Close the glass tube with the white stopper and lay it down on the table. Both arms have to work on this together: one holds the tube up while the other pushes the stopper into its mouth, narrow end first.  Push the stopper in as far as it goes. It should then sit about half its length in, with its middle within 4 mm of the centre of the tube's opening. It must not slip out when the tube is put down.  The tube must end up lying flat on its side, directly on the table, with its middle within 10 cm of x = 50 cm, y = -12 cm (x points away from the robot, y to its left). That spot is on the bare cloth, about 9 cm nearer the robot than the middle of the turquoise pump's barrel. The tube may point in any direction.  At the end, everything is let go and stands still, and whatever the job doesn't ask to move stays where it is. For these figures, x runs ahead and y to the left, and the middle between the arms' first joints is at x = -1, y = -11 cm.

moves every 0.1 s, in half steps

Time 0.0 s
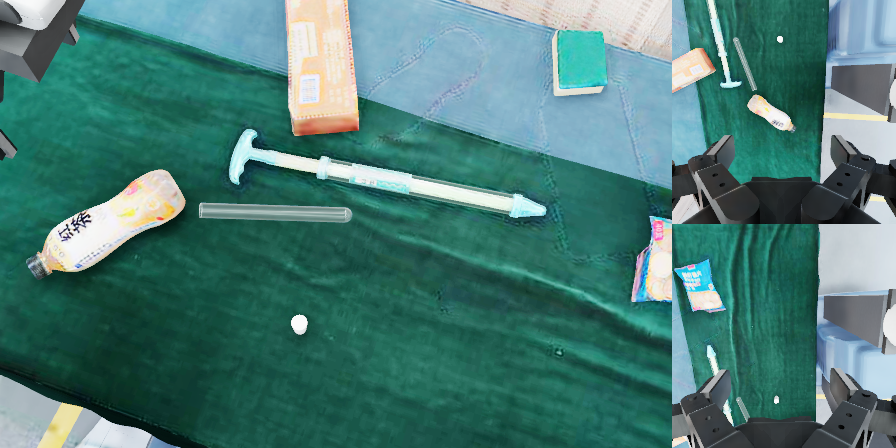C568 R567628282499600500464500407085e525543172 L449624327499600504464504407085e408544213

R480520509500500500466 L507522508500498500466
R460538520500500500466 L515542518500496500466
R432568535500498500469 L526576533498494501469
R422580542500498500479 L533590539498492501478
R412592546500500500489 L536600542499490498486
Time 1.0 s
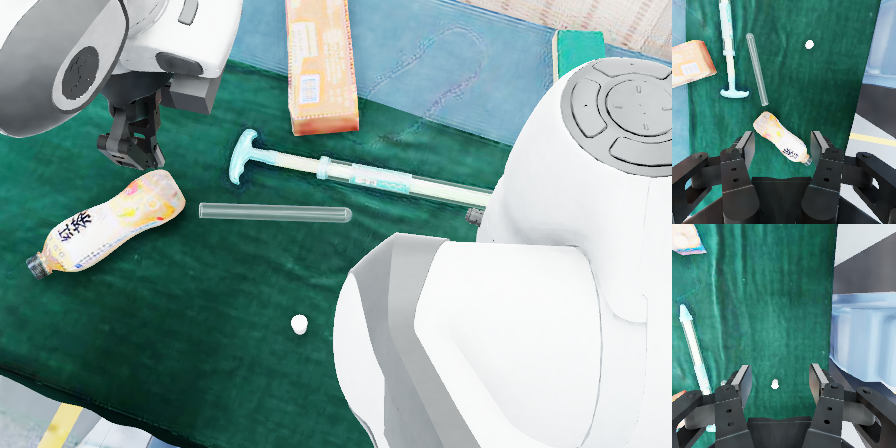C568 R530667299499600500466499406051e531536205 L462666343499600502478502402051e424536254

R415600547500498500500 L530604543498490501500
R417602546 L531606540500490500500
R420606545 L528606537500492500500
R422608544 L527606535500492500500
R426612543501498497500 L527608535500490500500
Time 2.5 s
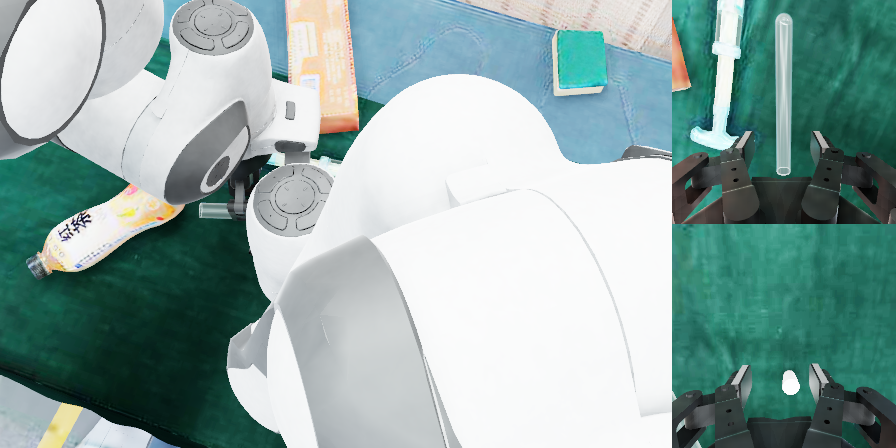C568 R491736319500600499468499405051e520577273 L474732359499600500496500400051e448573311

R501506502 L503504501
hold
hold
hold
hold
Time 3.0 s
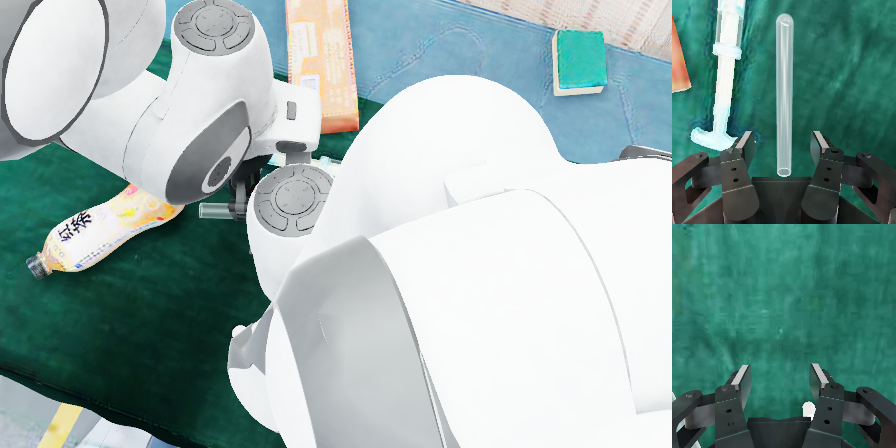C568 R491737319500600499468499405051e520578273 L474732359499600500496500400051e449574311

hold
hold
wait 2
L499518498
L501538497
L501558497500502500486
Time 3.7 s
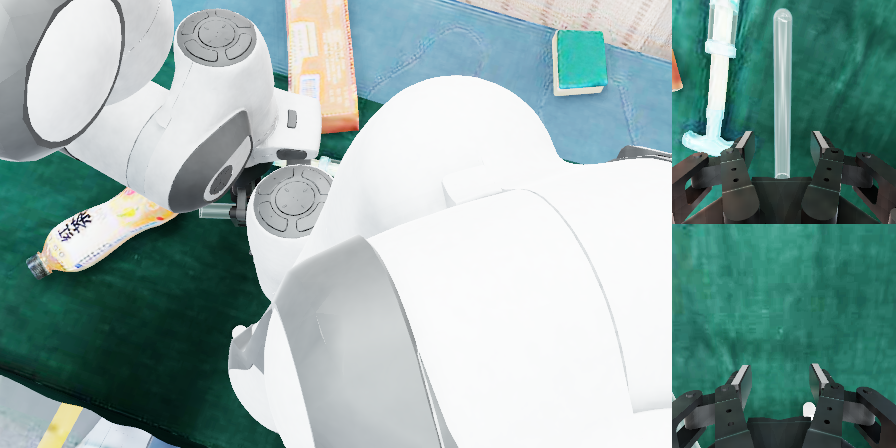C568 R491737319500600499468499405051e520578273 L474737358499600500496500400050e450577312

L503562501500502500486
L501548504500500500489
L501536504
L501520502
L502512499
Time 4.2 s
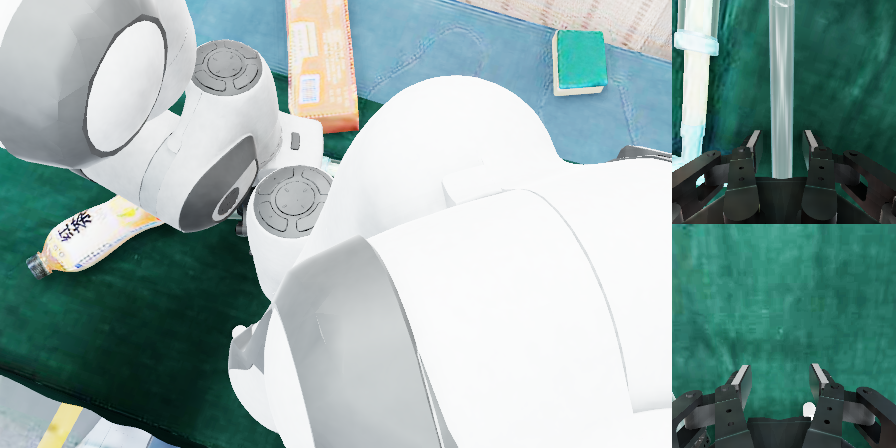C568 R491737319500600499468499405051e520578273 L475748358499600500496500400037e452587316

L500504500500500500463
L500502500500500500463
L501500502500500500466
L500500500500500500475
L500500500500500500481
